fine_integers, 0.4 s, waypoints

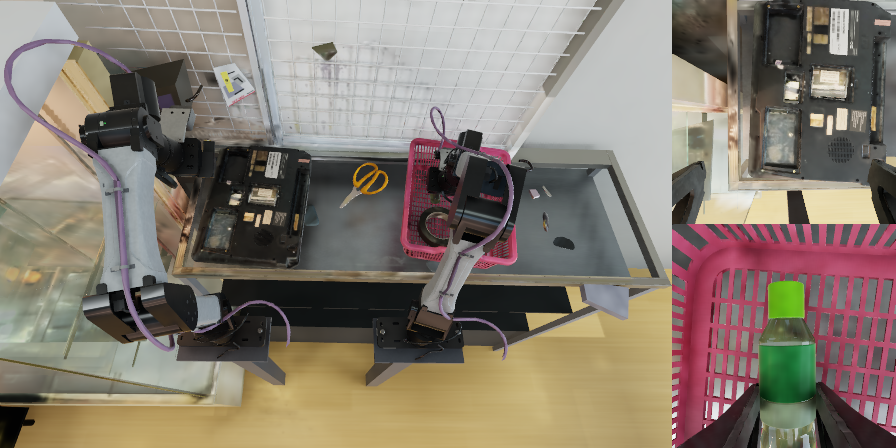R 414 -317 25, 39 10 -92, -4 -99 -12, 27. L 273 268 301, 46 -2 -89, -1 -100 1, 90. Camera -175 -19 896, 47 -1 -88, 1 -100 2
41365,-31718,2480,-29666,1006,-5977,2692,27295,26849,30051,30364,-165,7393,8960

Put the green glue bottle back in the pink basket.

41641,-31696,2739,-29406,879,-6405,0,27295,26858,30058,30363,-162,7398,8960
